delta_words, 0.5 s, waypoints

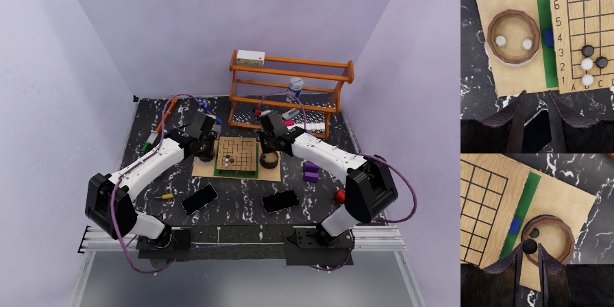R 118 733 462, -18 79 59, 95 0 30, 16. L -119 707 425, 12 83 55, 98 -1 -20, 21. Camera 845, -3 86 51, 100 4 0

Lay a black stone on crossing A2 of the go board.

R left 117 up 30 near 32 ccw 54 tipleft 1 close 16 L left 107 down 6 away 19 tipnear 2 ccw 11 tipleft 1 close 1
